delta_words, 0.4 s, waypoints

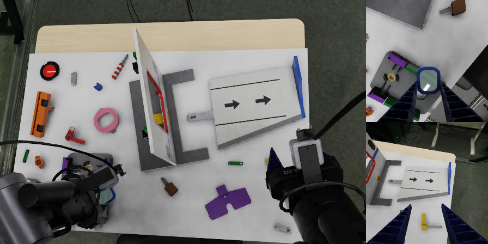R 118 655 86, -17 67 73, 97 0 23, 56. L -298 774 -9, 15 98 9, 53 0 -85, 41. Camera 856, -13 97 21, 99 13 0

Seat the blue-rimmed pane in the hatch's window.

R right 0 open 1 L left 31 up 1 near 6 ccw 25 close 41
